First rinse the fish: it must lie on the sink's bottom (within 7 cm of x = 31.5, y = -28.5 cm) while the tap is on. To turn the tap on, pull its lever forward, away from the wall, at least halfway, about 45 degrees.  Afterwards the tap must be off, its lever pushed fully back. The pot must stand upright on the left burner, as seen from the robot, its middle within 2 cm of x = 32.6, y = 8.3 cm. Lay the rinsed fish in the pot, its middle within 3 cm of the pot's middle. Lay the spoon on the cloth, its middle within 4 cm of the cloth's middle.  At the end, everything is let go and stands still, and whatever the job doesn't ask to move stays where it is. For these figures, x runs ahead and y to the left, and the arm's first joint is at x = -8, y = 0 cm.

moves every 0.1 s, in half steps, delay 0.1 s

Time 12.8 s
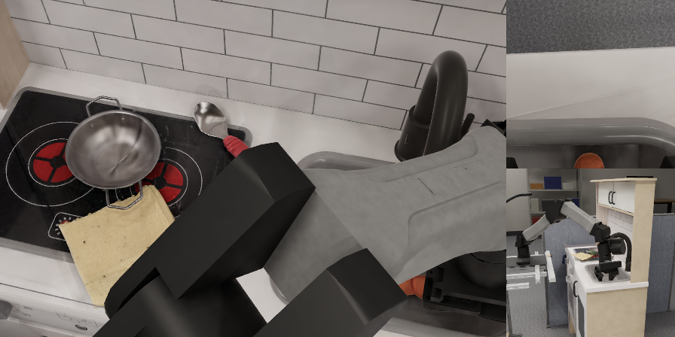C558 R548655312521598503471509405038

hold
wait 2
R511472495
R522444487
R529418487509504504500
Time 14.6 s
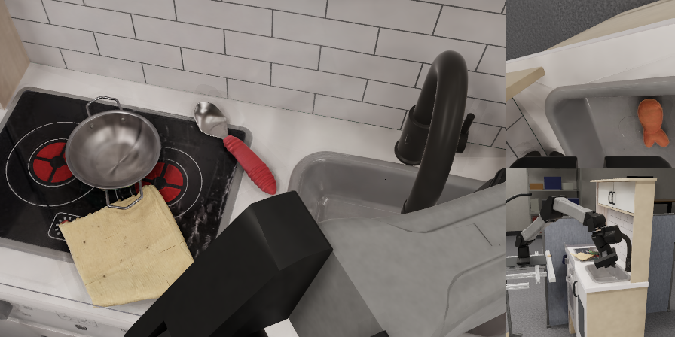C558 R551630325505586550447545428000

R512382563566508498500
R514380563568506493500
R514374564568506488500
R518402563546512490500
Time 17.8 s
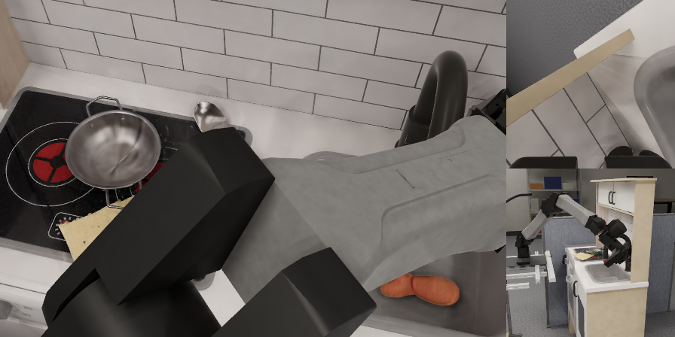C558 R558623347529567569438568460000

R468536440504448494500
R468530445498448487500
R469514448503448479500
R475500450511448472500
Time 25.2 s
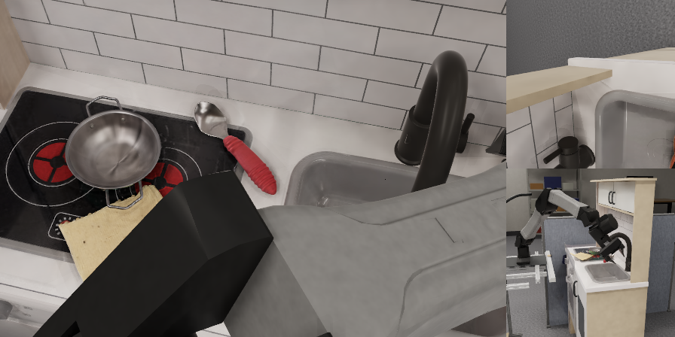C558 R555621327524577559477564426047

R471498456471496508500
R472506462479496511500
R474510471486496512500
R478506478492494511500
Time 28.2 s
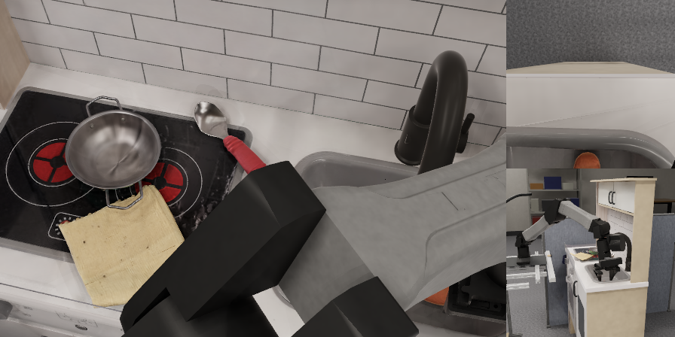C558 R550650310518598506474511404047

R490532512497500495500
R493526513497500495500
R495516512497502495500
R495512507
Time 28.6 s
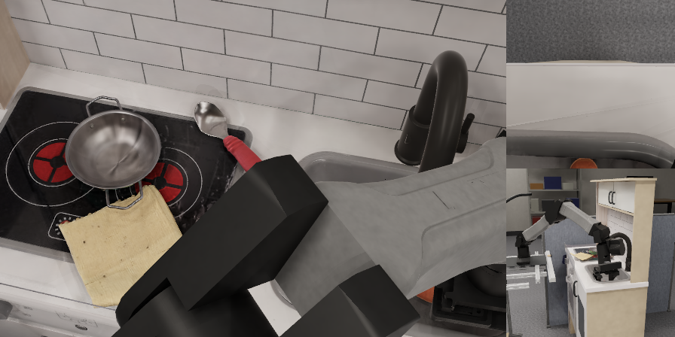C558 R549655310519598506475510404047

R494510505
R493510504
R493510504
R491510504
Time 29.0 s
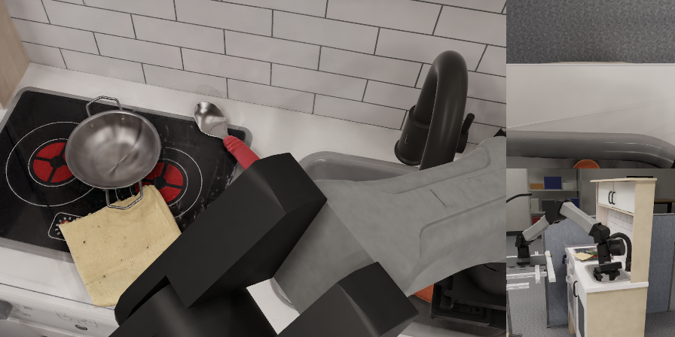C558 R549655311520598505474511404047

R491508504
R495504503
hold
hold
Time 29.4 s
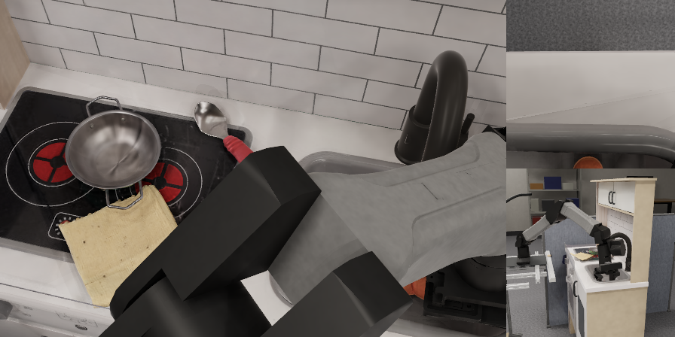C558 R548656312520598504474509404047

hold
hold
hold
R501500497500500500460
R499500498500500500460
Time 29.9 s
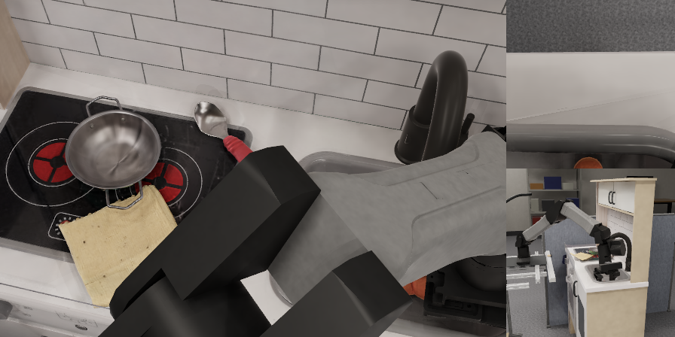C558 R548656312521598504474509404040

R499500498500500500467
R499500498500500500485
R500498500502498499486
R500498500502498499486
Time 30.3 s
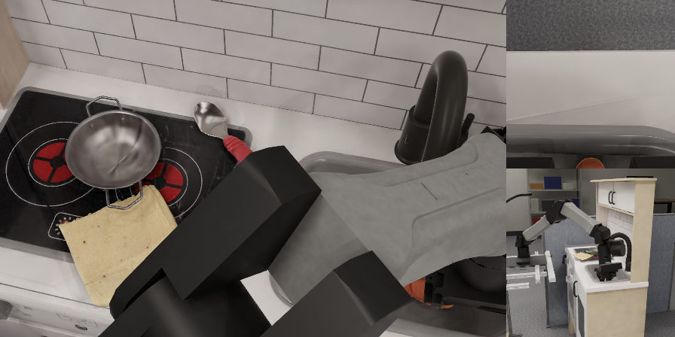C558 R548657311520598504474509404015

R501496502
R501492502
R501492502
R501492502
R501492502
R499494503
R501494502
R501494502
R501494502
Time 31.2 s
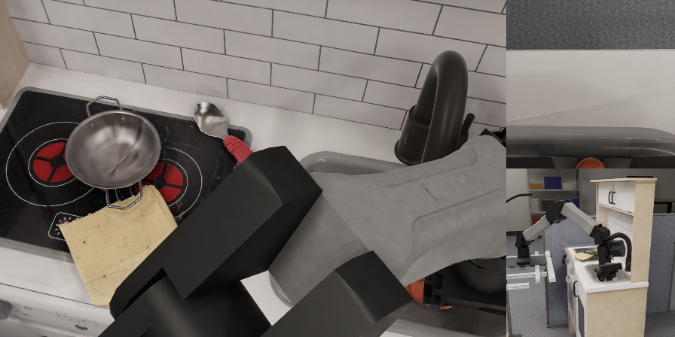C558 R548657311521598504475509404015

R501494502
R501494502
R501494502
R500494500
R500494500
R502496499
hold
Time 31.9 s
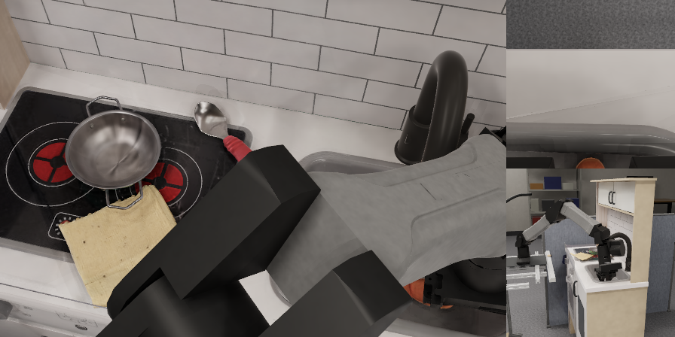C558 R548657311521598504475509404014

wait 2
R508486498
R513472494
R525442487
R537416479
R517398462509496500490
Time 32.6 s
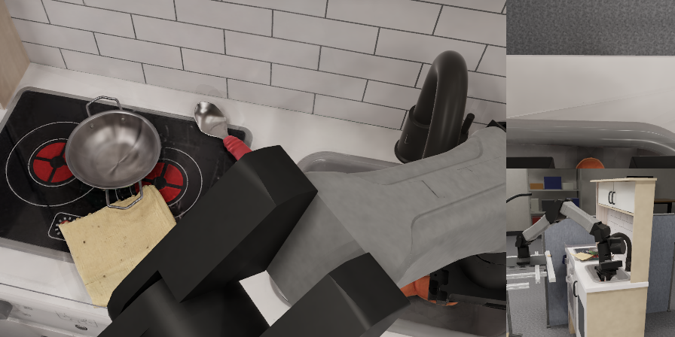C558 R551650311522597505476510404014

R483398444515492504490
R427412443517484507490
R401422463522478504490
R403448498522478500490
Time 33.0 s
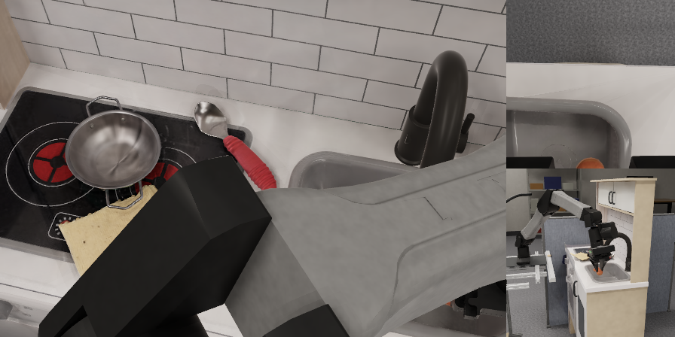C558 R546635302521597511478516404014

R417468526521478494490
R428482543520482490490
R448494539514486493490
R452494542513488494490
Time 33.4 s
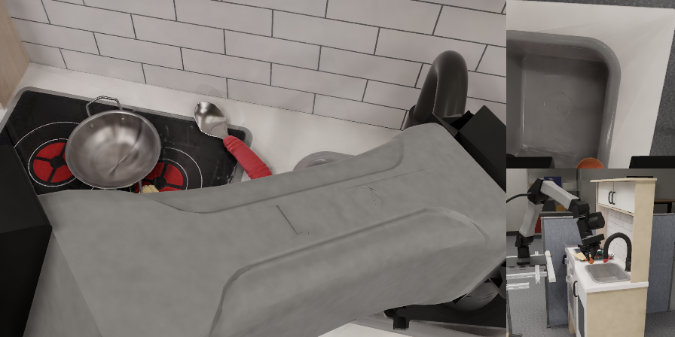C558 R528628303520595522489525404014

R453490544512490492490
R435492544512490492490
R446492539509494496490
R448492544511496495490
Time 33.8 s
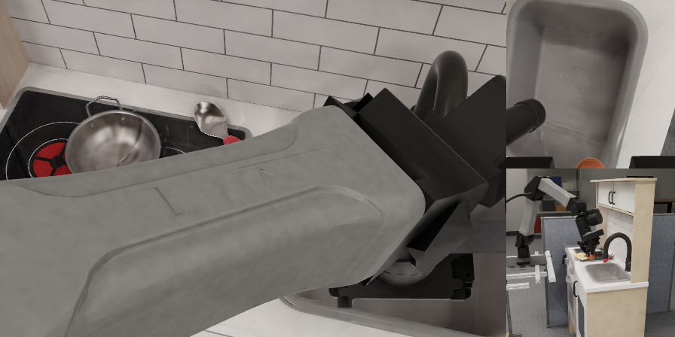C558 R517626308521594528497529404014

R450494548511496495490
R435498548510496497490
R449498541508496498490
R453498544508498498490
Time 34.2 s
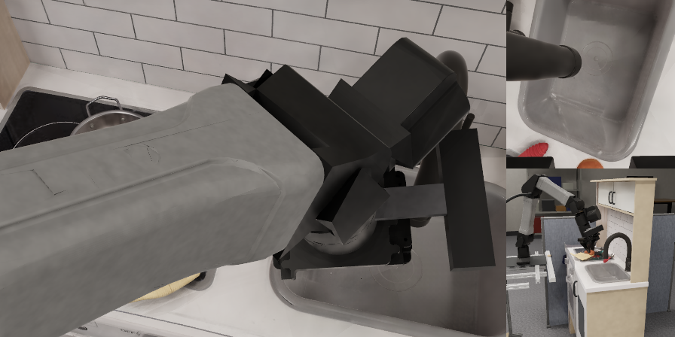C558 R509624313521592533502533406014

R451500545507498496490
R437500549507496496490
R447502542505496497490
R451502545505498497490
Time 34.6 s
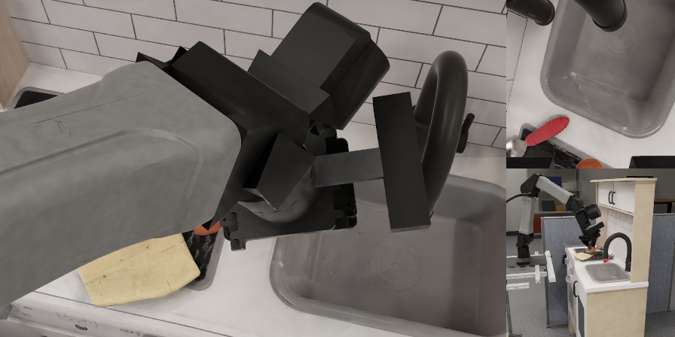C558 R499623320521590538508537407014

R452502547505498497490
R445504550505498497490
R452506542
R453508544504498498490
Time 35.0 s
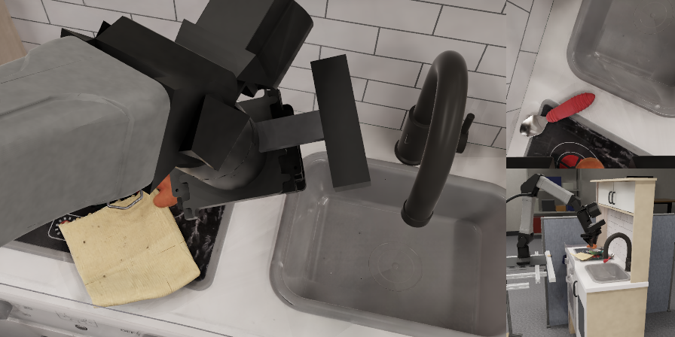C558 R487622328519589542515540409014

R452510547504498498490
R444514553504498498490
R455514545
R456522547502498499490
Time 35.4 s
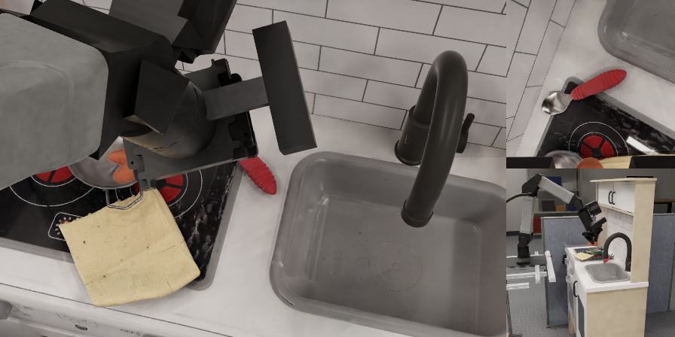C558 R478621335517587546521542412014

R462530548502498499490
R463536550501498497490
R471534541
R485540532
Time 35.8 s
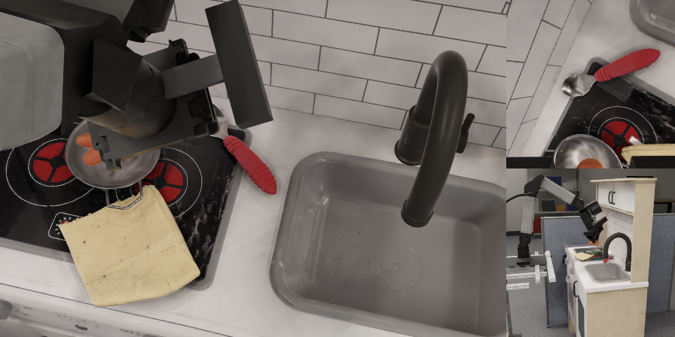C558 R471623340516586548524543413014

R496542527
R497548526497504499490
R495552521
R494548514
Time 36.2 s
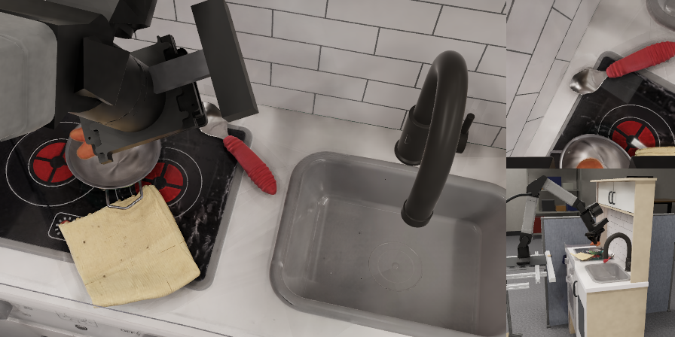C558 R470625343516586549525544414014

R496546509
R498546505
R499552503494504501490
R500554500494504501490
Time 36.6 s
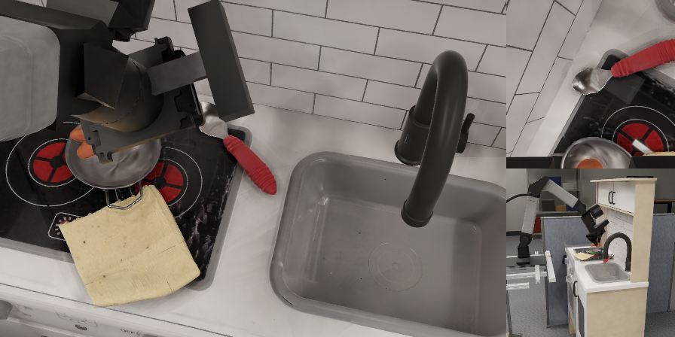C558 R469628345516585550525545415014

R500554500494504501490
R500546500494504501490
R499538503494504501490
R501534502494504501490
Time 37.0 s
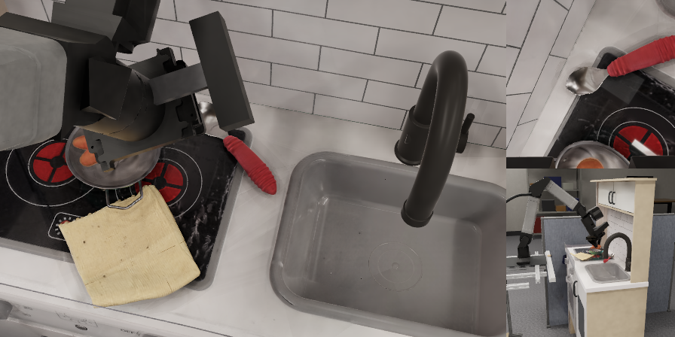C558 R469630344516585550525545414014

R500534500494504501490
R500534500494504501490
R499534498494504501490
R498530496494504501490
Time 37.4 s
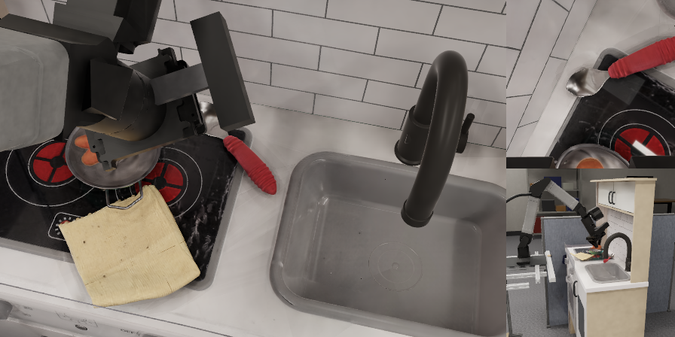C558 R469631345517585550525545414014

R496518497
R498506501
hold
hold
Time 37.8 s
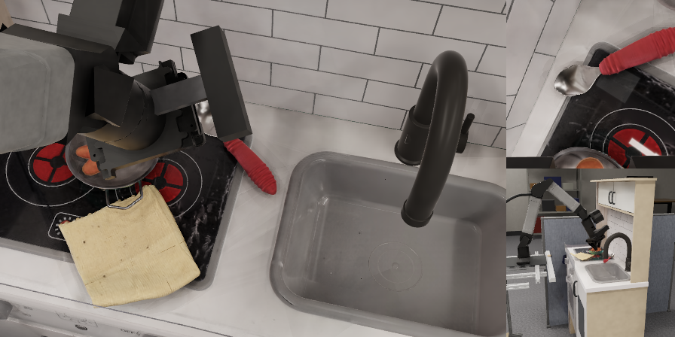C558 R469635344517587547524543413014

hold
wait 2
R500500500500498500516
R500500500500498500516
R500500500498498501515
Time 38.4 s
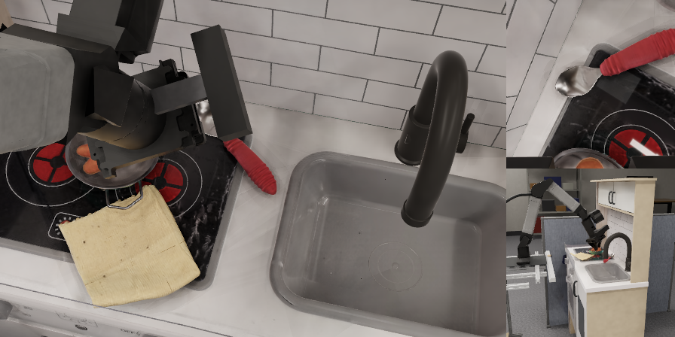C558 R469634345517586547523543413032

hold
hold
hold
R500496500
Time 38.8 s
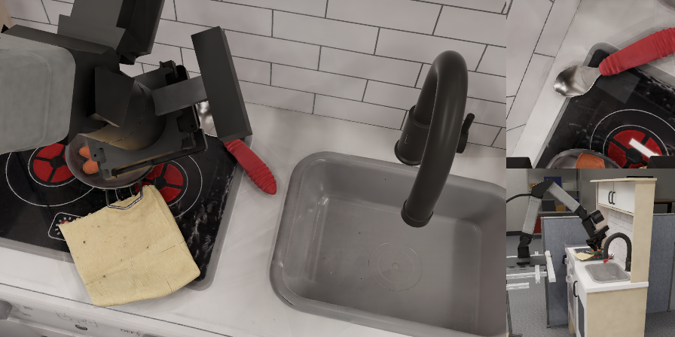C558 R469635344517587547523543413029

R500496500
R503472492
R504446482
R503424465502494499500
R502402450504488498500
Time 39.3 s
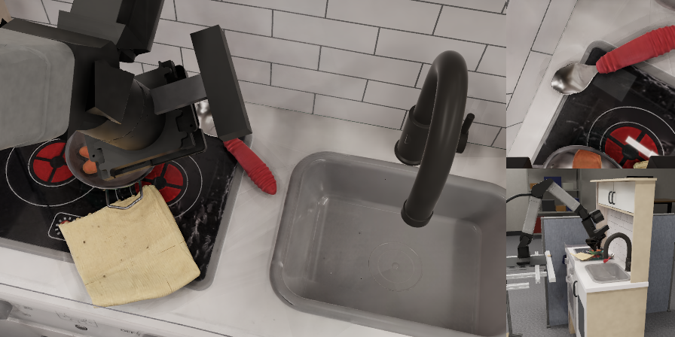C558 R469634343516588545524540412029

R501416435503476496500
R496448421499464494500
R487482412493458495500
R481508404489454496500
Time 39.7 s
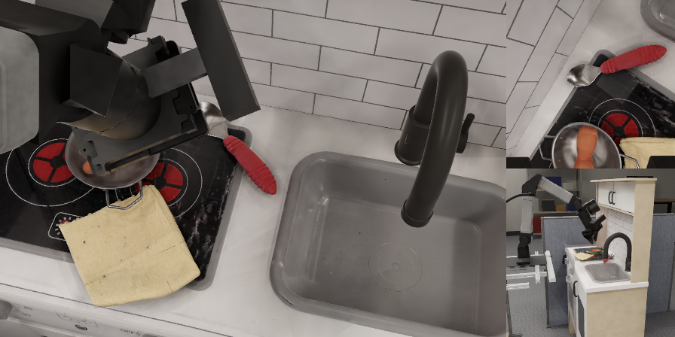C558 R470621336514586550535542416029

R481510413489458496500
R485504425494462496500
R486496446498470496500
R490496458501476497500
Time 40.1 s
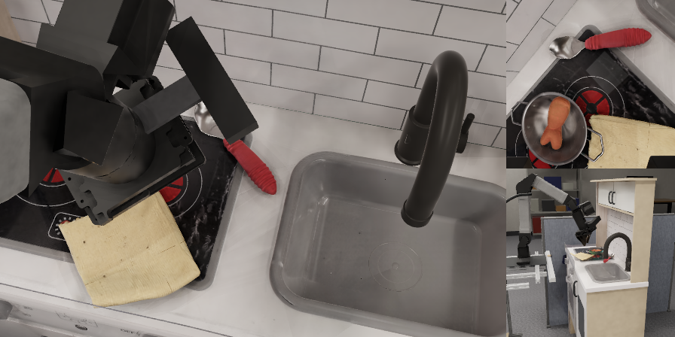C558 R467623323506588546552537423029

R492496471502484499500
R494498479500490500500
R494498483
R495496487
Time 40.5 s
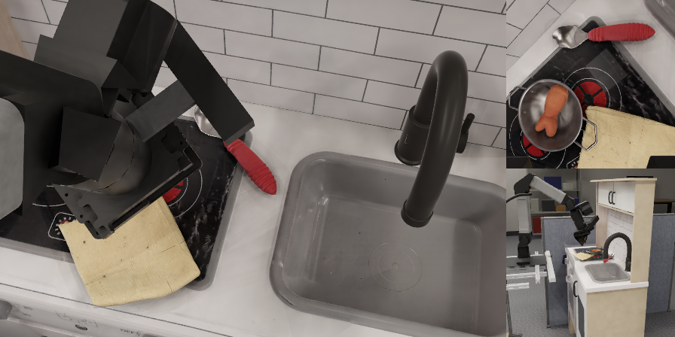C558 R467623321504588547558536427029

R495496487
R496496488
R496496488
R498498492
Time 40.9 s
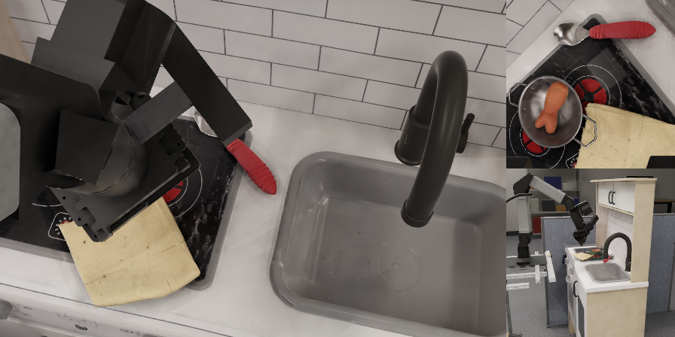C558 R466622320503588547558537427029

R500500496
hold
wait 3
R516504523504486496500
R531508547511472490500
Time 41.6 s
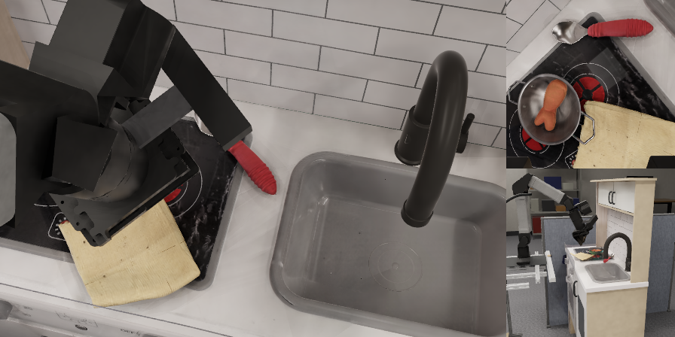C558 R466622319503588547558537428029

R545512571516460487500
R556508593523452484500
R557506604529448483500
R551504602532450484500
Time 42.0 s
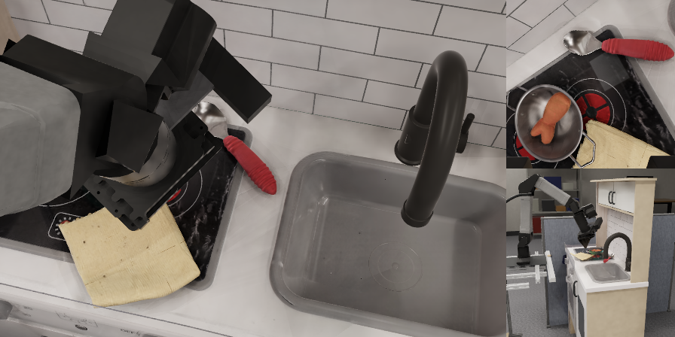C558 R472626326496586550573537442029

R539504581527460487500
R519516560520472490500
R507522546514482493500
R500528540511488495500
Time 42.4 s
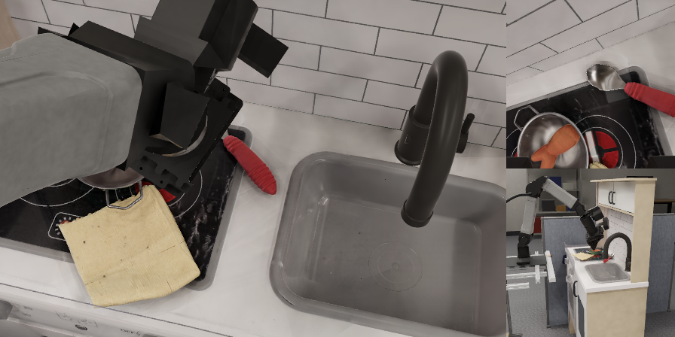C558 R476628333491582556581539457029

R497532535509492496500
R498530528507494496500
R491530522504496498500
R490530521
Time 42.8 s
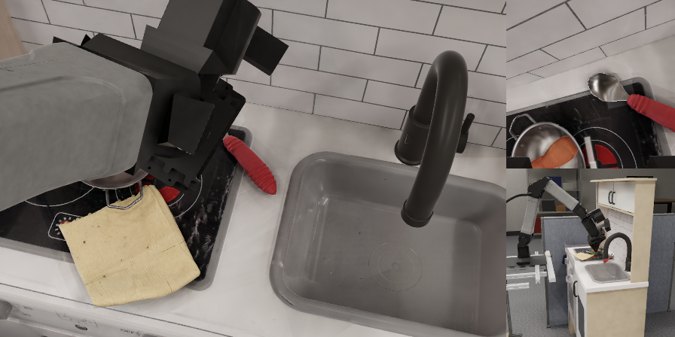C558 R477631336491581558583539460029

R488530520
R488532517
R488532517
R492528515
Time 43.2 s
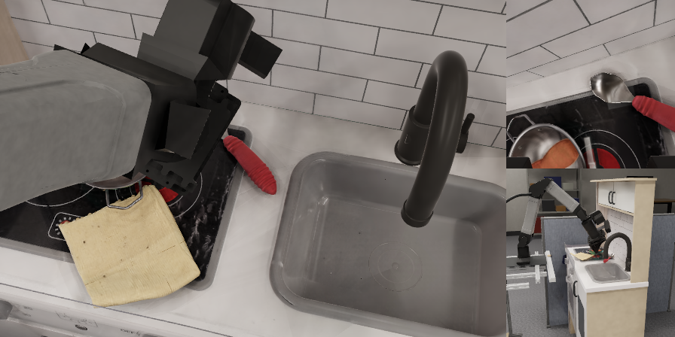C558 R476634337490580559584539461029

R495524516
R496518513
R496516513
R495516512
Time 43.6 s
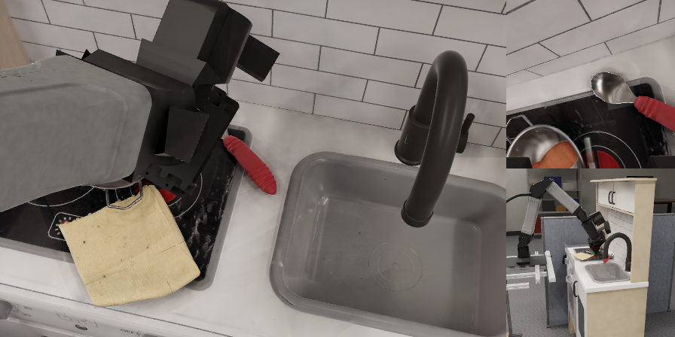C558 R476635337490580559584539462029

R495516512
R496514509
R498510505
R502502504
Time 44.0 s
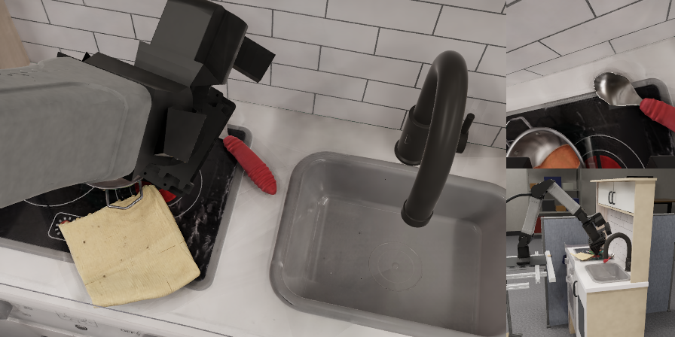C558 R474637338489580559584539462029

hold
hold
hold
R500500500500500500470
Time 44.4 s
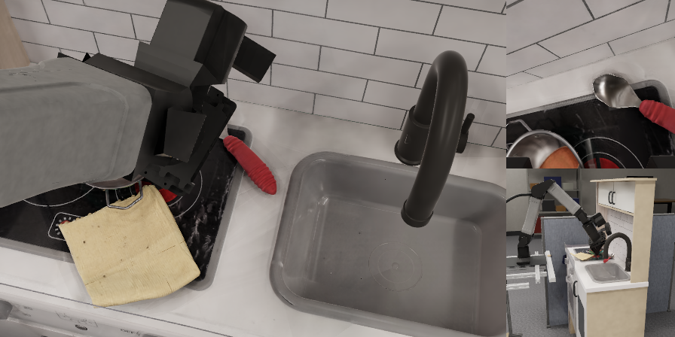C558 R475637339490580559584539461029

R500500500500500500470
R500500500500498500484
hold
hold
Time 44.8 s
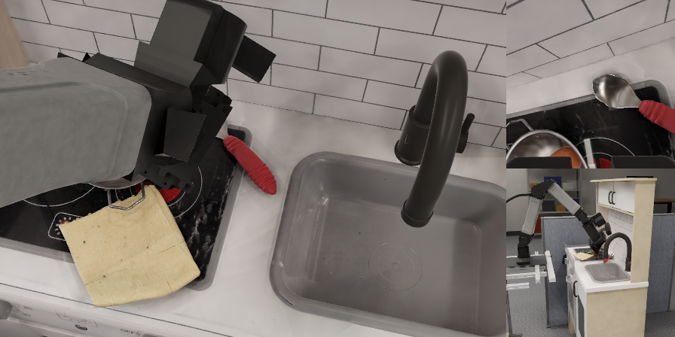C558 R475637339490580559584539461003

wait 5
R500478500
R500456500
R487430493504496500497
R479404488512494496497
R453422483518480495497
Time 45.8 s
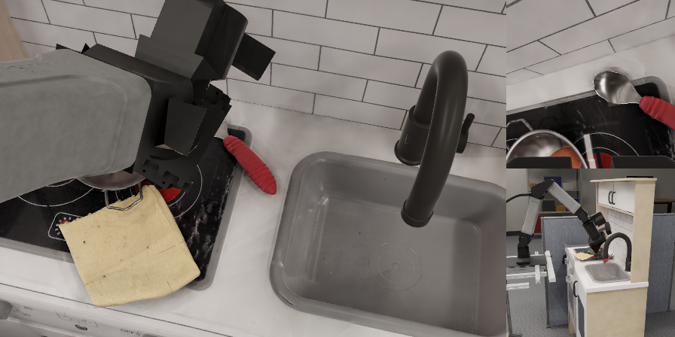C558 R474635337489581557584538461003

R430450481521468494497
R420488484513456498497
R423506494504452500497
R446496518501450502497
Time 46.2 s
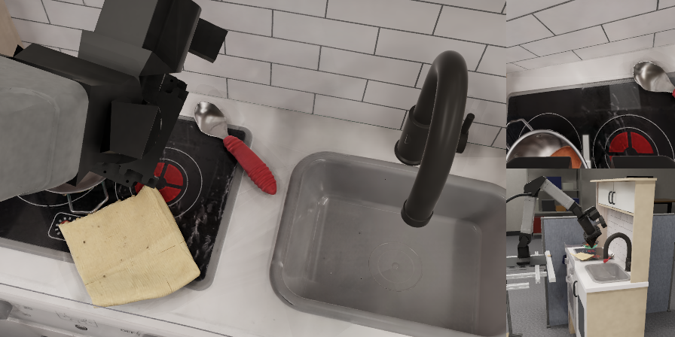C558 R465629334482578560590538477003

R458494532495452503497
R476500537495462503497
R483504529496474502497
R487510513497484504497
